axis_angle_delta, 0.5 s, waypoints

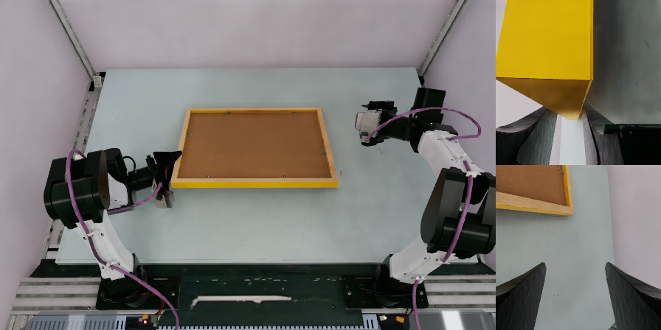R 429 -281 161, 57 69 -44, 68 -10 73, 59. L 358 225 75, 39 -91 -10, -29 -2 -96, 23. Camera -175 19 946, 50 1 -86, 0 -100 -1

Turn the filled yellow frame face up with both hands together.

right position: -1.7 0.9 -4.5; rotation: 0.08 -0.90 0.43 18.9; gripper: 5.9
left gripper: 0.0
